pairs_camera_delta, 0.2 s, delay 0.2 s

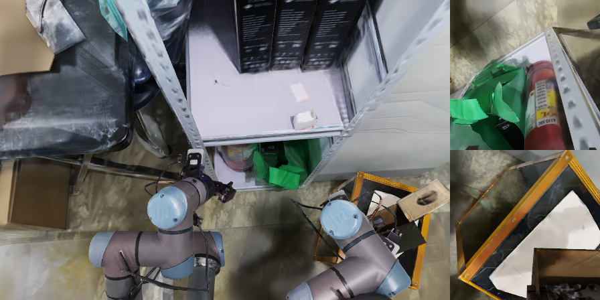R 373 225 914, 49 30 82, 82 -49 -31, 4. L -24 76 968, 31 -14 94, -85 -47 21, 87. Camera 1555, -6 -29 -96

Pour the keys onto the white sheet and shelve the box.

R: position x=+126 y=+62 z=+62 rotation rx=-16.5 ry=+4.2 rz=-5.0 grip=-4
